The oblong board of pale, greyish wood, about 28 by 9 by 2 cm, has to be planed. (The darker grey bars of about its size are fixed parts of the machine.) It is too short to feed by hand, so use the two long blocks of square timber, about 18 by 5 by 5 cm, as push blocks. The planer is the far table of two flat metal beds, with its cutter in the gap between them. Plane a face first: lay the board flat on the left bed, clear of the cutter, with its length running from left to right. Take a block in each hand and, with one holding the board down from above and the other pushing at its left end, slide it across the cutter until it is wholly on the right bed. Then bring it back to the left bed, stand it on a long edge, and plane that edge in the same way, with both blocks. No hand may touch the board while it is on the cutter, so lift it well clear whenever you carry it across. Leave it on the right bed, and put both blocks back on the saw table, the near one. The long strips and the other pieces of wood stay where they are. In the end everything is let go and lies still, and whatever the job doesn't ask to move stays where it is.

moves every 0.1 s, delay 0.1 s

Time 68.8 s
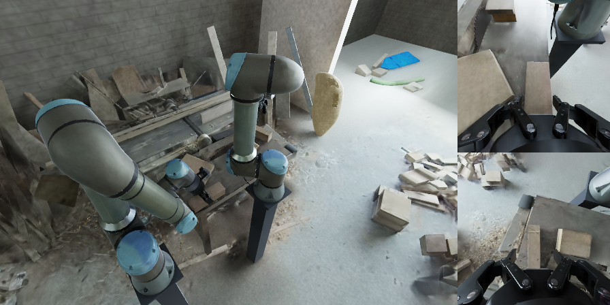C545 R555699515515598490440501420087 L483728397530593523562500421076

hold
hold
hold
L500497500
L500495500
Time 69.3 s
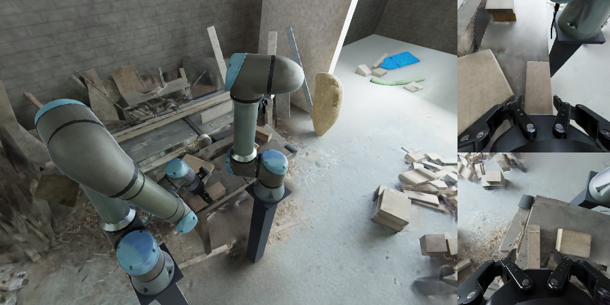C545 R555698515515598490440501420087 L483728397530593523562500421076

L500481500
L501470500
L501453501
L501448500
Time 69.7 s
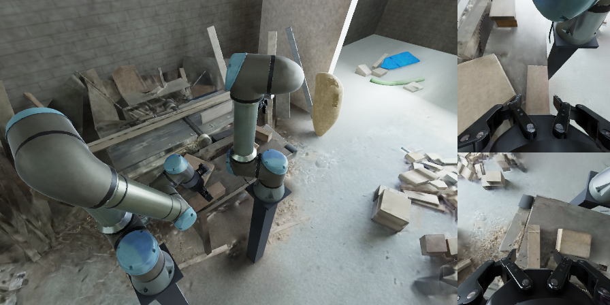C545 R555698515515598490440501420087 L483719397529593522562500421076

L500449501501500500512
L500456500500500500512
L500472500500500500511
L501483500
